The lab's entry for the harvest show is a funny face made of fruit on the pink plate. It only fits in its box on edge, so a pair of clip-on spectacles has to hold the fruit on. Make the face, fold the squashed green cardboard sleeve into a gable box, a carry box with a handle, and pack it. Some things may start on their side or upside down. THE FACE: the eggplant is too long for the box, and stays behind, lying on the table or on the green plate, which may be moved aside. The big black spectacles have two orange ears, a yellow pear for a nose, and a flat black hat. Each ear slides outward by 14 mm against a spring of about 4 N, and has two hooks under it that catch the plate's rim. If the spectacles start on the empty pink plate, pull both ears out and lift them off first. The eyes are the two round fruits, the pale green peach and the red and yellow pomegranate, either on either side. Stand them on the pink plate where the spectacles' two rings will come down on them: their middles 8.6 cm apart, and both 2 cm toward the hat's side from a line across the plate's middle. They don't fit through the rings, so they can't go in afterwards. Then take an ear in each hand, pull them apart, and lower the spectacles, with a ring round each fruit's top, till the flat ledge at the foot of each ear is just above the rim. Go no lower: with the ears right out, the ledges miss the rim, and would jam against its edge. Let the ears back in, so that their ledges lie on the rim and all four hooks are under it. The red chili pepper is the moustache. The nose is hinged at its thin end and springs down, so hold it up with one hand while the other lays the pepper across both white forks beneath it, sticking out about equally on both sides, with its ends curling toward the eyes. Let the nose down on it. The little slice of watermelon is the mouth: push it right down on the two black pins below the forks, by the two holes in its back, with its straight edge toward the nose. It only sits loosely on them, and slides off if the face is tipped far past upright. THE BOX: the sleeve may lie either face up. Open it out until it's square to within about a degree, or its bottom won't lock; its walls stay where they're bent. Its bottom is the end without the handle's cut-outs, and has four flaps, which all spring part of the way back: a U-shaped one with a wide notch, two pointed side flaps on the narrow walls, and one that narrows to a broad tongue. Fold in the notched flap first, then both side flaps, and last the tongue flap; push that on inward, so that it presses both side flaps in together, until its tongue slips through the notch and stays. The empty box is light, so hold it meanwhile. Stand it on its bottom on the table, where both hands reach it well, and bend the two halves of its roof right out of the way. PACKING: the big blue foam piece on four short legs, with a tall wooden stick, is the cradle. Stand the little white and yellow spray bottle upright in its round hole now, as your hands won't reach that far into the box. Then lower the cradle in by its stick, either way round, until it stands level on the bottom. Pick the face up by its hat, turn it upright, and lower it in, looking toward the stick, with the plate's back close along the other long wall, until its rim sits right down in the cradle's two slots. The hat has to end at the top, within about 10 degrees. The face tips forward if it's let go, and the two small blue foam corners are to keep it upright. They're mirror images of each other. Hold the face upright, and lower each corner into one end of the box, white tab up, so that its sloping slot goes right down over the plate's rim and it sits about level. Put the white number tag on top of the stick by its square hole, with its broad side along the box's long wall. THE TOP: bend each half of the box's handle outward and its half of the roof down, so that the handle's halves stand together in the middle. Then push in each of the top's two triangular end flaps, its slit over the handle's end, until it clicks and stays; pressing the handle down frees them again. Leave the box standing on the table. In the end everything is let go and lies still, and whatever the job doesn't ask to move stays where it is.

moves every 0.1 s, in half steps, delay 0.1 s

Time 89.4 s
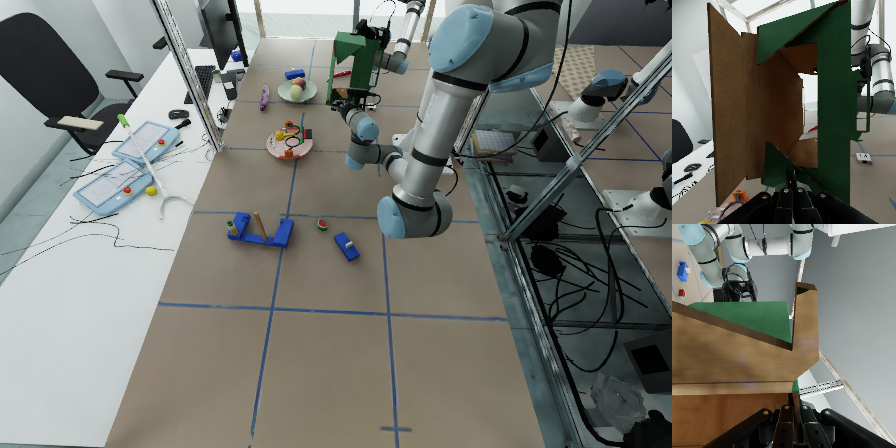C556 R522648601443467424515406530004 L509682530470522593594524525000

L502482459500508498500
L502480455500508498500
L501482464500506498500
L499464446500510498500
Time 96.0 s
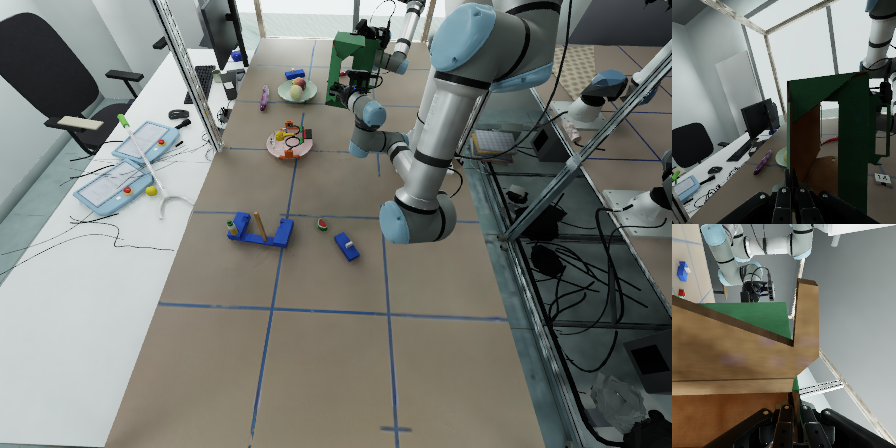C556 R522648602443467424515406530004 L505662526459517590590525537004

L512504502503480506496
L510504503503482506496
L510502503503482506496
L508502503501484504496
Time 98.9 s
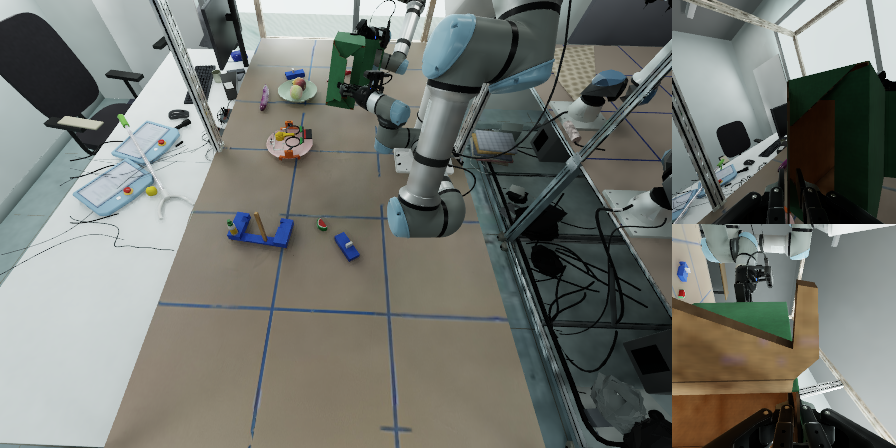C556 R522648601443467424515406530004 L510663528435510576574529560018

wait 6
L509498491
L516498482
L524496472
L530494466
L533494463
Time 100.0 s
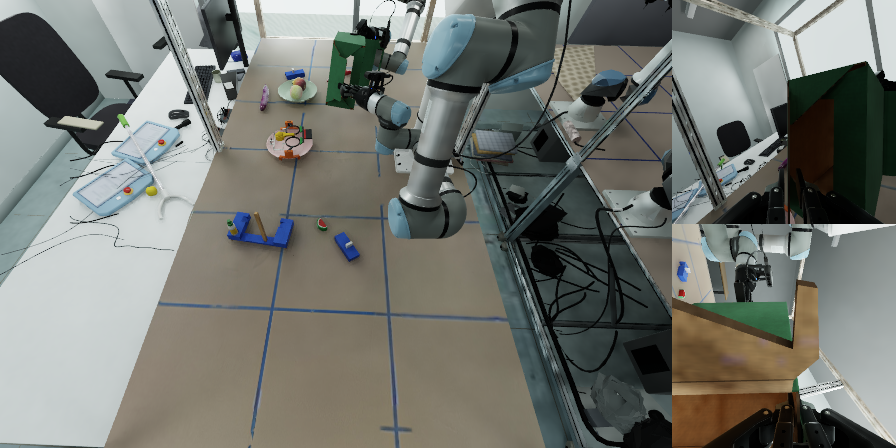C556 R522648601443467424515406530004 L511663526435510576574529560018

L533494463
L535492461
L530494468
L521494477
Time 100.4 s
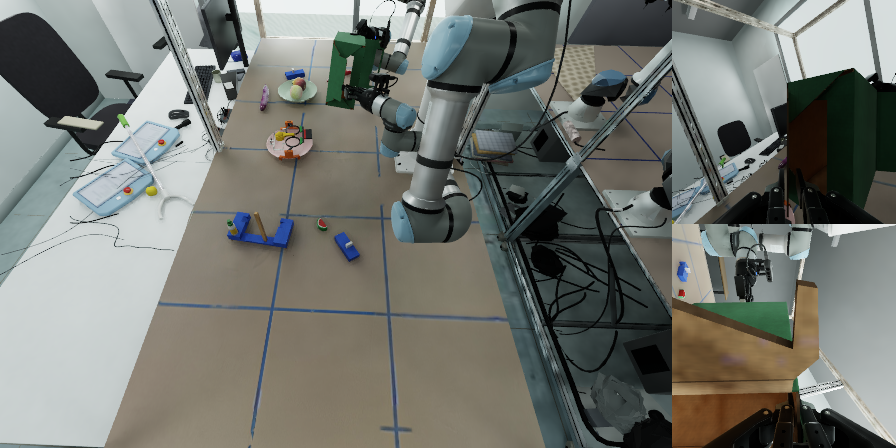C556 R522648601443467424515406530004 L514662522435510576574529560018

L514496486
L497474496497512496491
L484450502493526491491
L471430508490540487483
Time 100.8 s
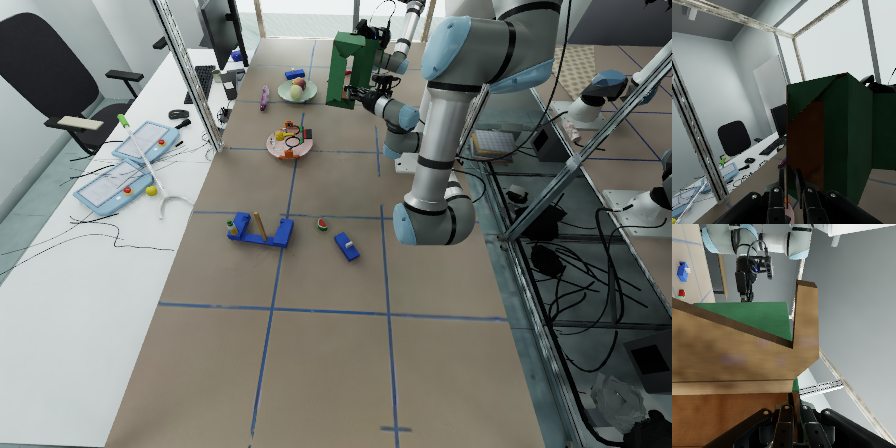C556 R522648601443467424515406530004 L516661520436510576575529559018

L463416509488548486483
L463428511488550486489
L463444513488548486491
L469460512490542487500
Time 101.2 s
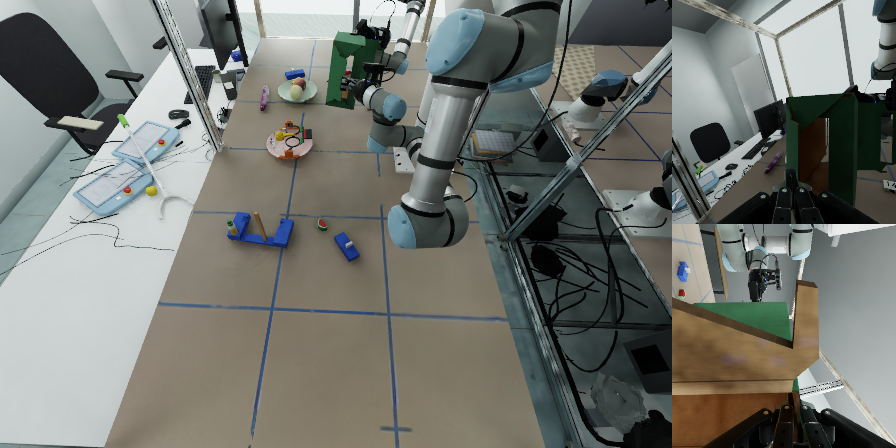C556 R522648601443467424515406530004 L512653521452517586586527543002

L474476520492538489500
L478490527492534489500
L481498535492534489500
L486500530495526491500
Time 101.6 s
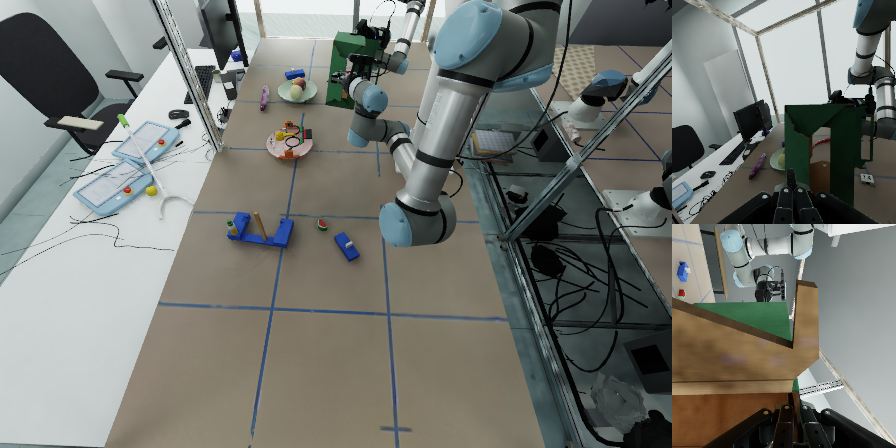C556 R522648601443467424515406530004 L508649524470522593594523525000

L496504533495522493500
L507508533497518494500
L515512536497516496500
L521514537497516496500
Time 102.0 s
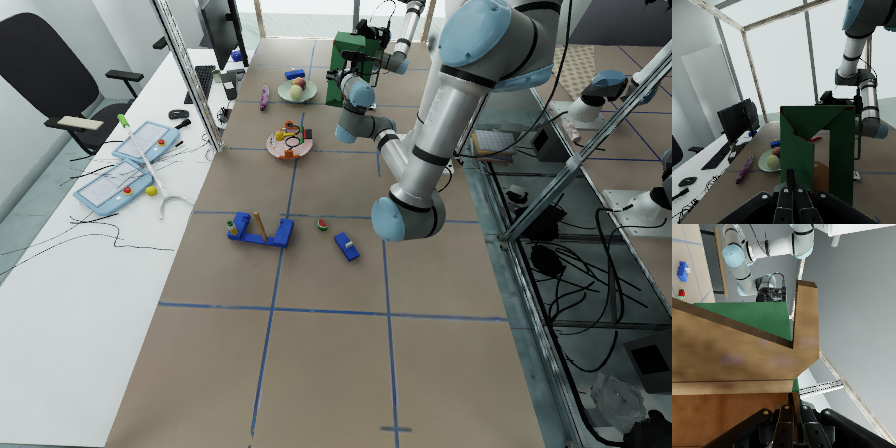C556 R522648601443467424515406530004 L507650528478525594596521517000

L524516539497516496500
L526516539497516496500
L523514533499512496500
L523514535497516496500
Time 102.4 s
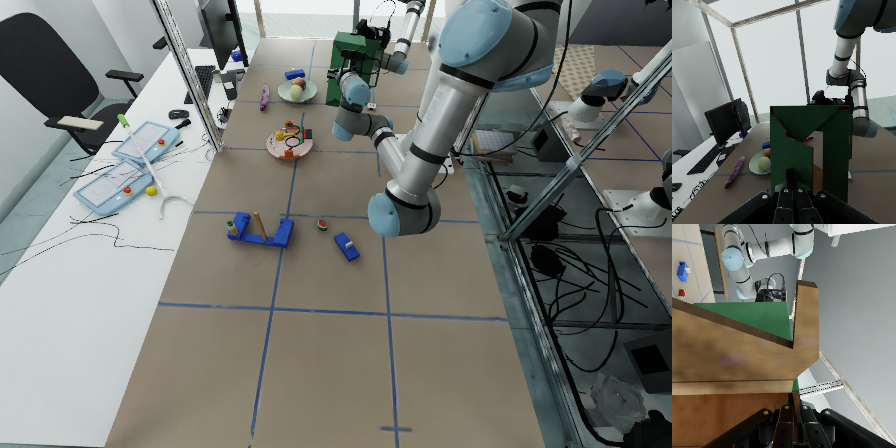C556 R522648601443467424515406530004 L510651532485526595598519510000

L523514537497520494500
L524516539497524492500
L524516541497526492500
L517512532497520494500
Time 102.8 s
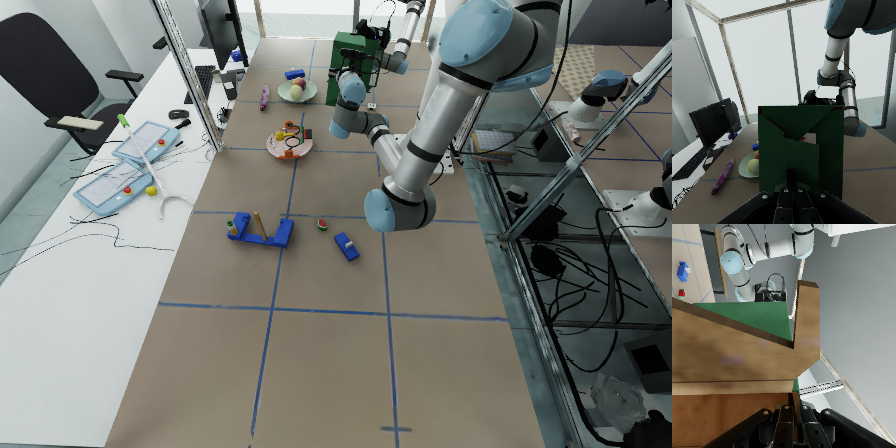C556 R522648601443467424515406530004 L512653537493527596598517503000

L513512533497516494500
L509512535497512496500
L507512539497512496500
L506514544498510498500
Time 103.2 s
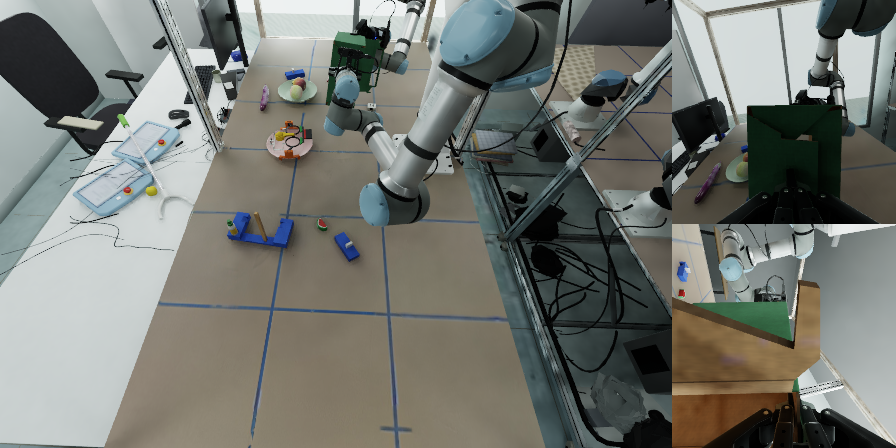C556 R522648601443467424515406530004 L514655541501529596599515495000

L504514546500510498500
L504512544500510498500
L505510534500508498500
L505506524
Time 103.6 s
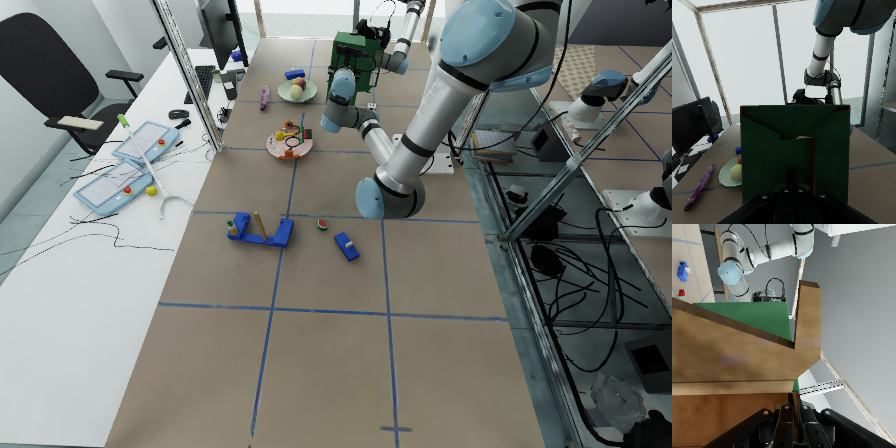C556 R522648602443467424515406530004 L514656546505529596599514491000

L504504514
L503502508
L503500494
L503498479
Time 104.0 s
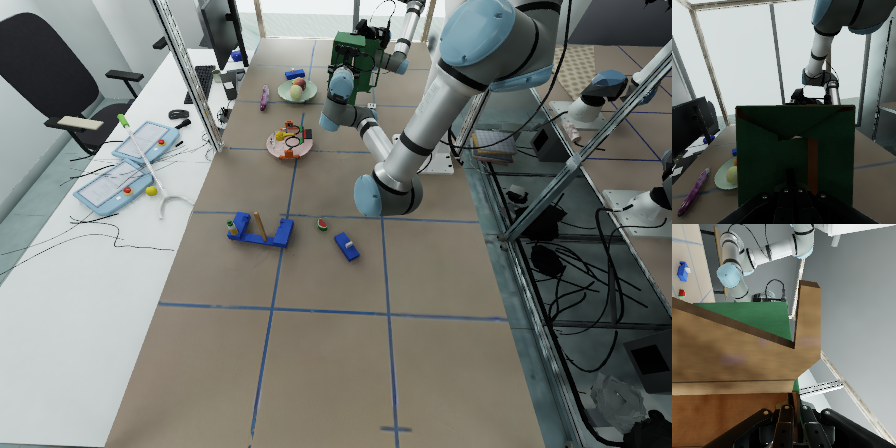C556 R522648602443467424515406530004 L514657548506529595599513489000

L504496467
L504494457
L504492453
L503492451
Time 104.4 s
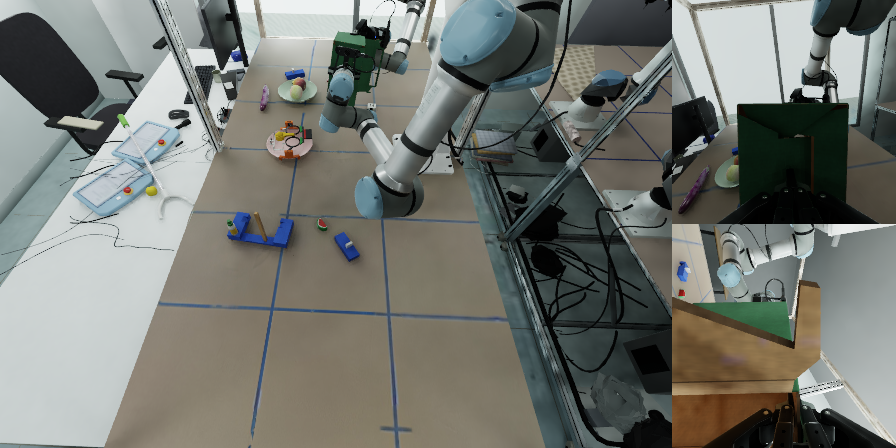C556 R522648602443467424515406530004 L515657545507529595599513489000

L503492449
L504492453
L506492453
L506494453
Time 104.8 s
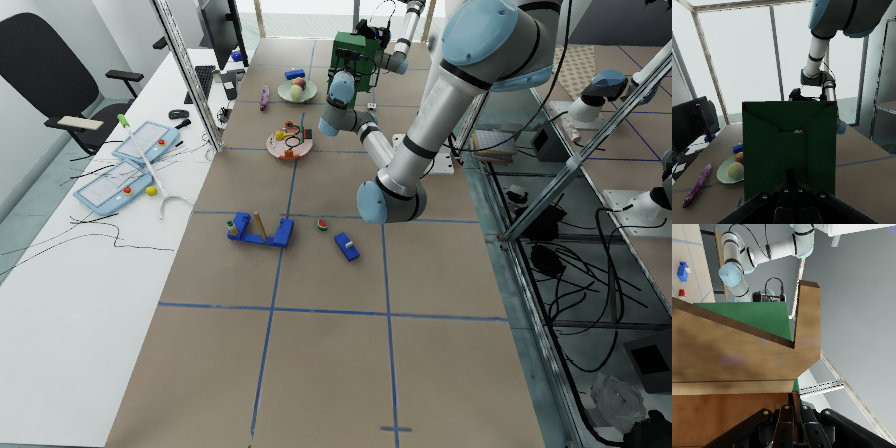C556 R522648601443467424515406530004 L515656539507529595599513489000

L505494451
L507496451
L507496451
L507496449
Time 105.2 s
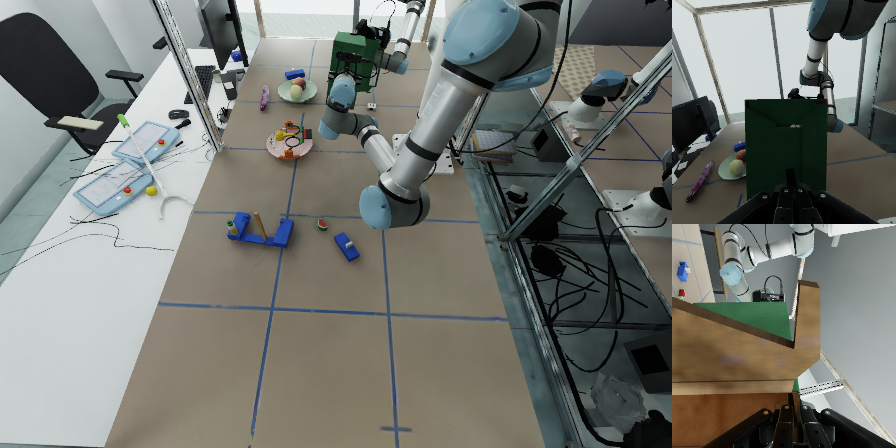C556 R522648601443467424515406530004 L515655534507529595599513489000

L507496451
L508496453
L508496456
L508498458
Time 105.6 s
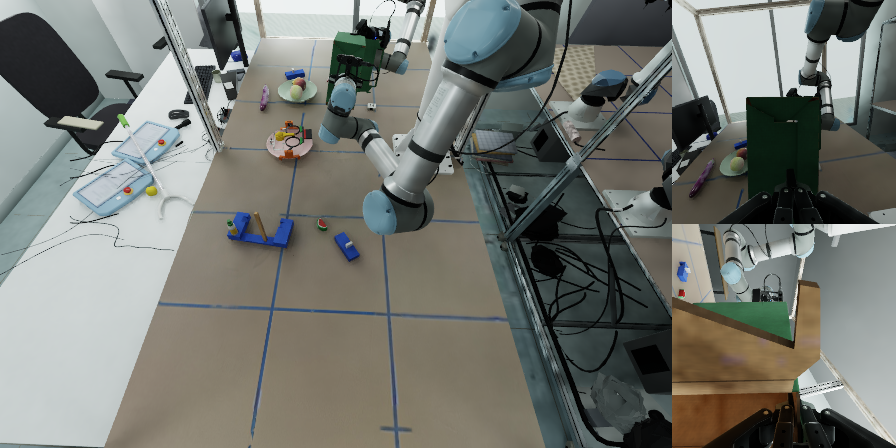C556 R522648601443467424515406530004 L516655528507529595599513489000

L507498463
L508500467
L508500469
L506500473
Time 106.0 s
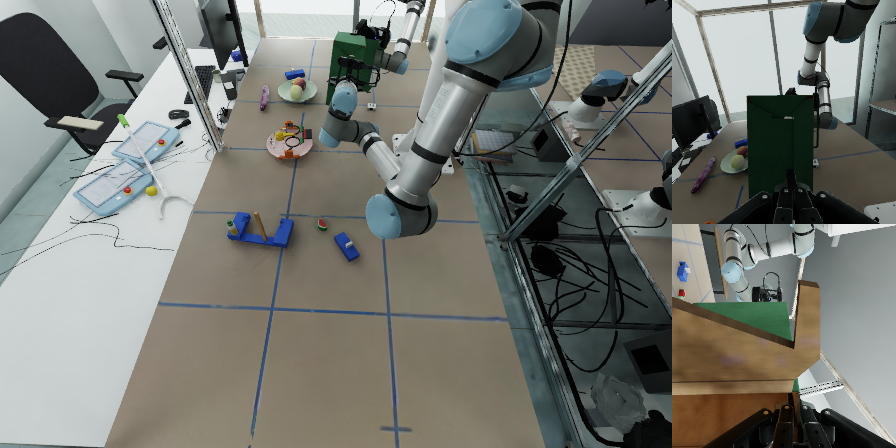C556 R522648601443467424515406530004 L517655523507529595599513489000

L507500475
L507500477
L505498479
L505498481
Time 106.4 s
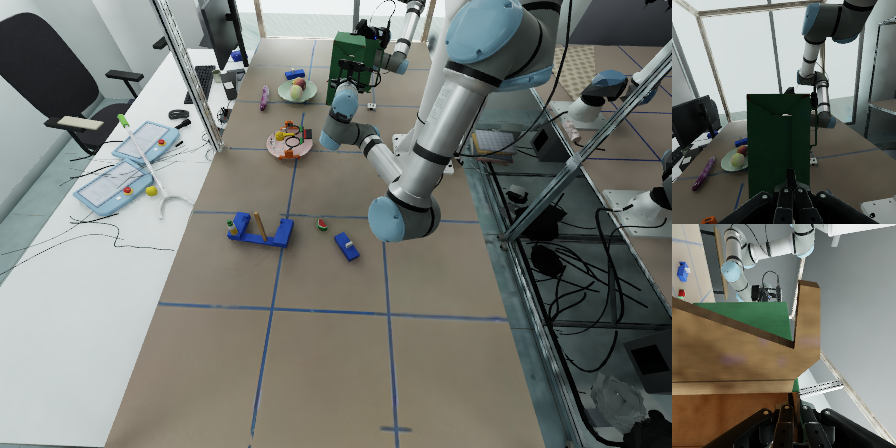C556 R522648601443467424515406530004 L517655520507529595599513489000

L506498483
L506498483
L504500485
L504500487
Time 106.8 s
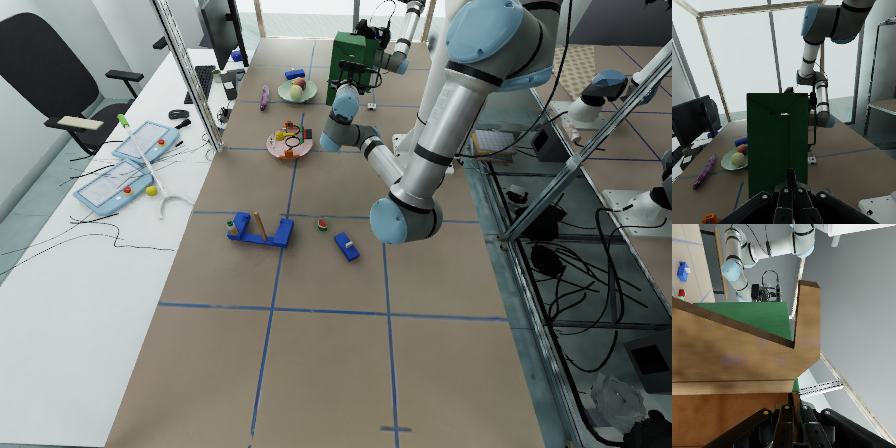C556 R522648601443467424515406530004 L518655518507529595599513489000

L505500489
L505498489
L505498489
L503498490
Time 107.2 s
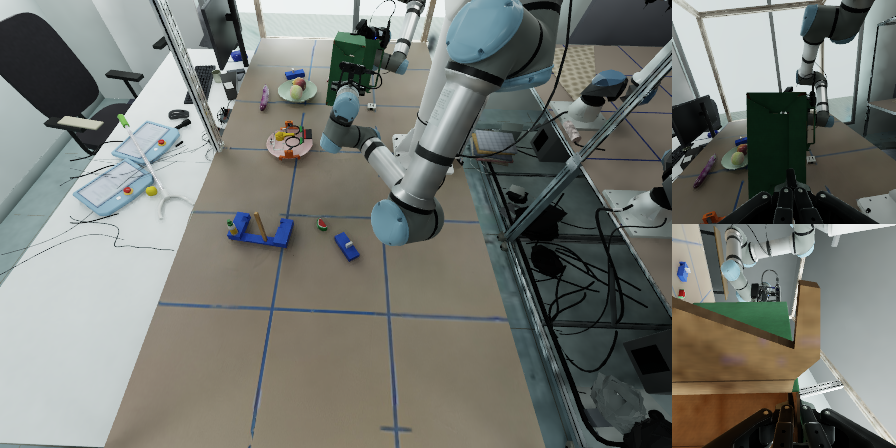C556 R522648601443467424515406530004 L518655517507529595599513489000

L503498492
L503498492
L503498492
L505498491
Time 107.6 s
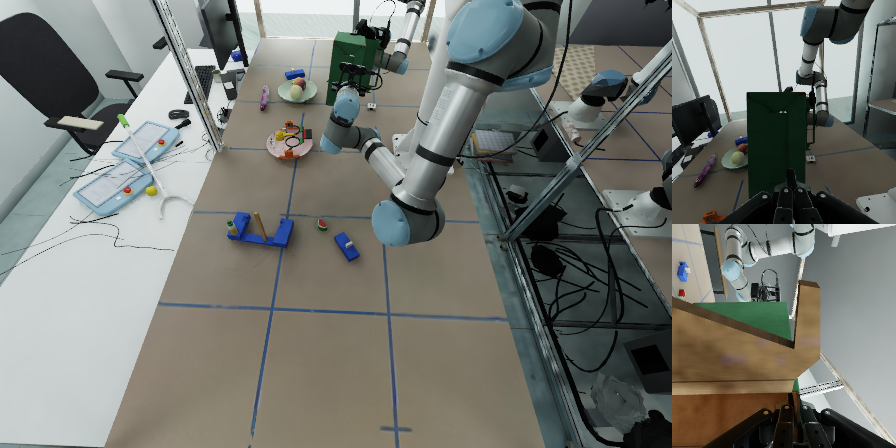C556 R522648601443467424515406530004 L518655516507529595599513489000

L505498491
L505500491
L503500492
L503498494
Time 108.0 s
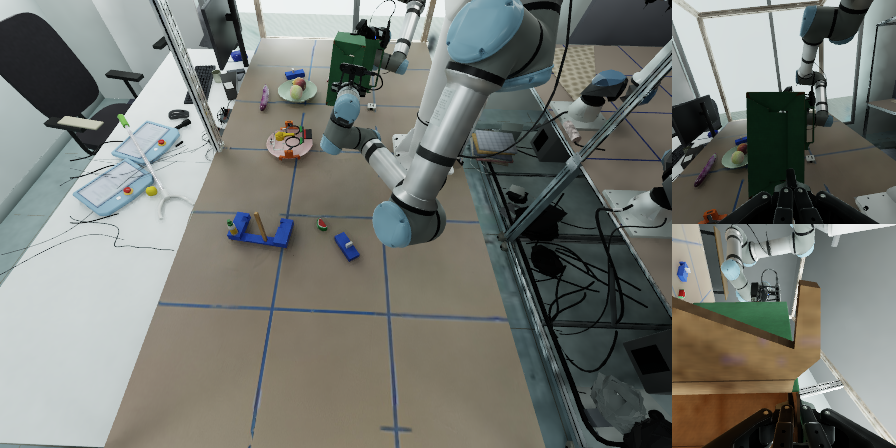C556 R522648601443467424515406530004 L518655515507529595599513489000

L501498496
L501498496
hold
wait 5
L478480499495496509514
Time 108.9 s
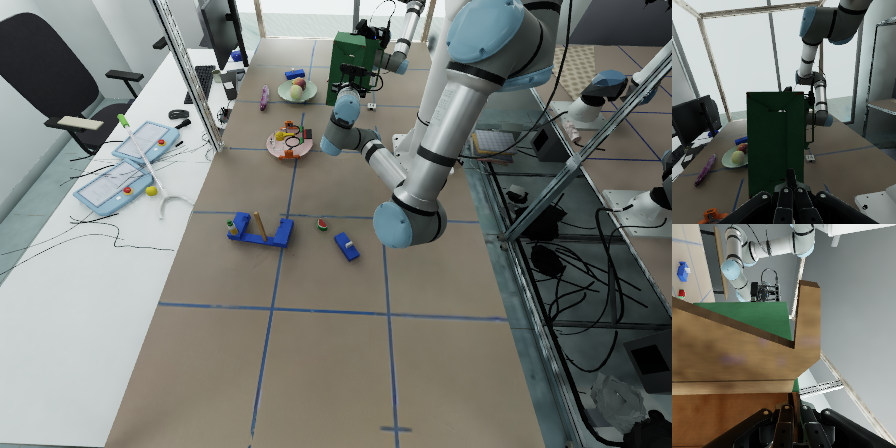C556 R522648601443467424515406530004 L518655514507529595599513489000

L453460496490494517514
L429442496487492526528
L414430494484490532528
L431442495487492526518
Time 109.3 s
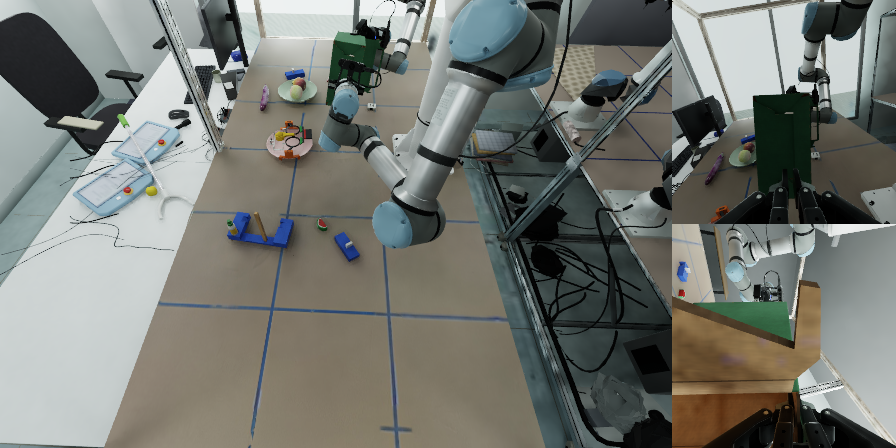C556 R522648601443467424515406530004 L514652514503532595598519491012

L451460497490496517514
L471476498495498511500
L484488500
L492494501
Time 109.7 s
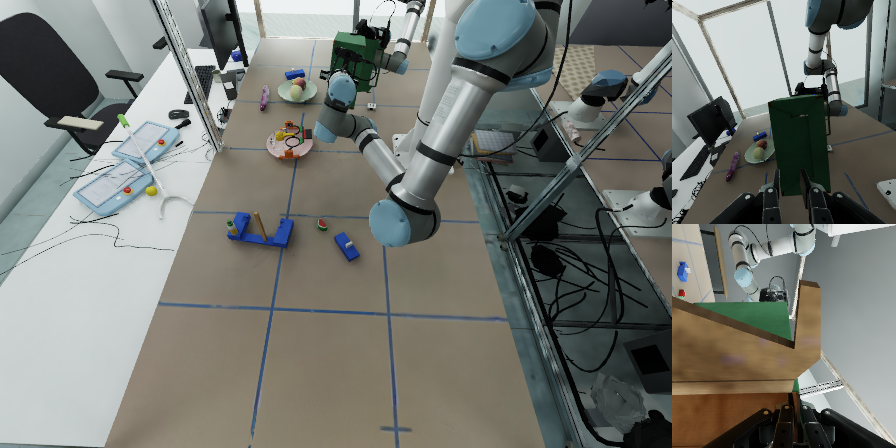C556 R522648601443467424515406530004 L507646513498536593596527492029

L496498501
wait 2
L492506503498498502500
L479524511497496506500
L458554520492492515500
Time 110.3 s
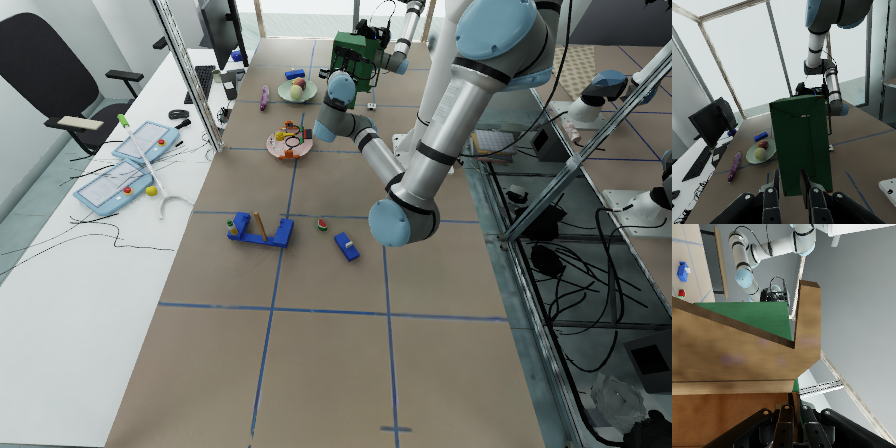C556 R522648601443467424515406530004 L507646513497536593596528492029

L435592529487486524500
L414634534481482535500
L398672534472480546500
L391710529463480556500
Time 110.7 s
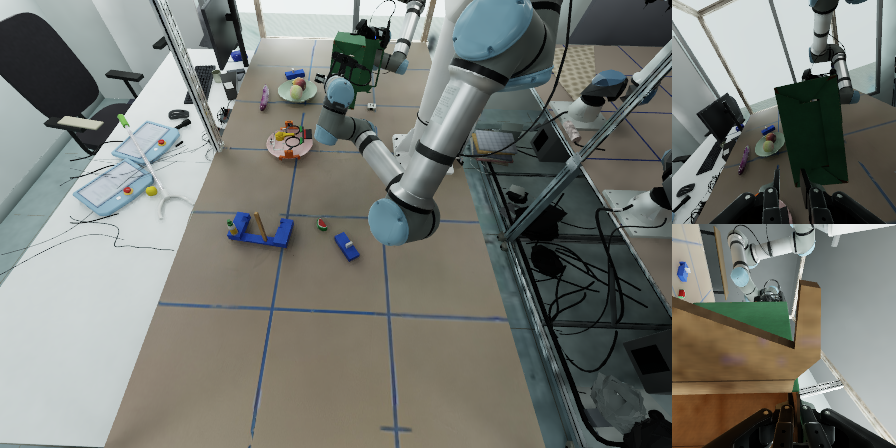C556 R522648601443467424515406530004 L500655516489540591593536495029

L390738519452482561500
L417692509460486548500
L425706498451490551500
L436716487445494554500
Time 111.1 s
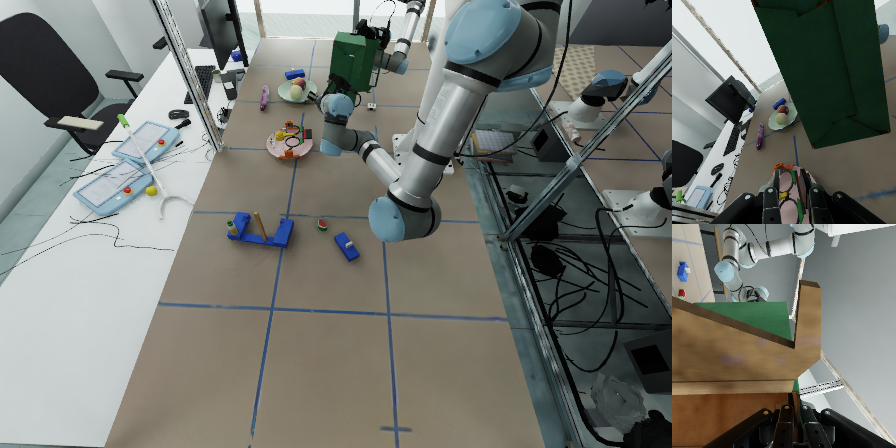C556 R522648601443467424515406530004 L487679519472549582583556495029

L442734474433498558500
L450740462428502560500
L463730455425504557500
L477704451428508550500
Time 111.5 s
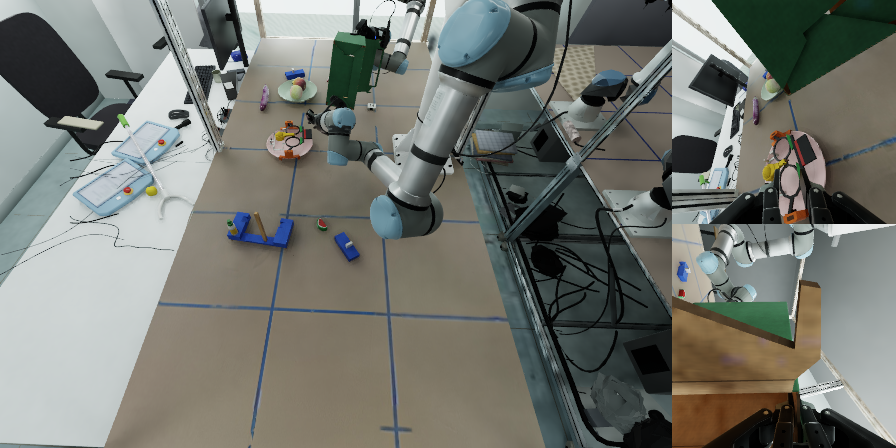C556 R522648601443467424515406530004 L479706516458560568568571480029

L488668455437508541500
L495624464452508531500
L499582476468506518500
L500548486481504511500
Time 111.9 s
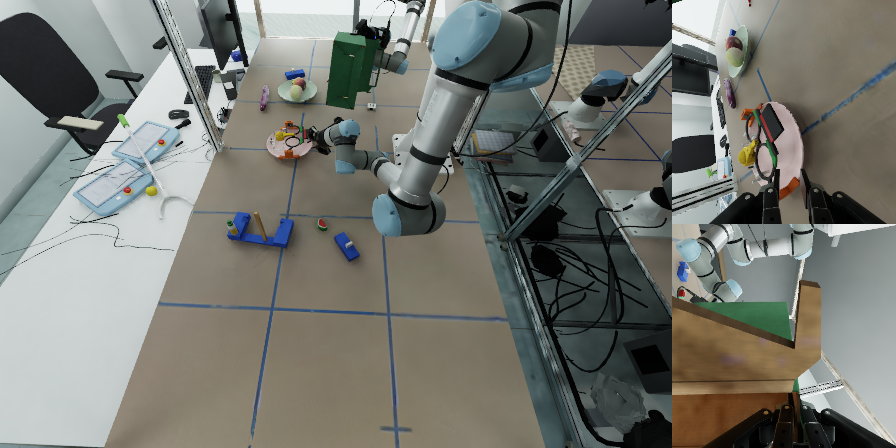C556 R522648601443467424515406530004 L477728510447567551553574458029

L501526494491502505500
L500514498
L500508500
L500506500
